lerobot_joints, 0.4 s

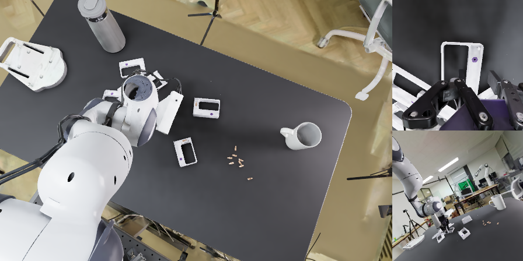R joints -16 31 24 -128 -10 157 -83, 537 109 31, 1 13 -99, -99 -11 -3, 43. Camera 400 -163 964, 18 9 -98, 47 -88 0
{"j1.pos": -15.9, "j2.pos": 30.7, "j3.pos": 23.8, "j4.pos": -128.0, "j5.pos": -9.5, "j6.pos": 157.5, "j7.pos": -83.1, "grip.pos": 50}

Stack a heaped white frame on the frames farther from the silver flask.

{"j1.pos": -13.7, "j2.pos": 31.7, "j3.pos": 21.8, "j4.pos": -127.2, "j5.pos": -10.9, "j6.pos": 158.1, "j7.pos": -80.9, "grip.pos": 50}
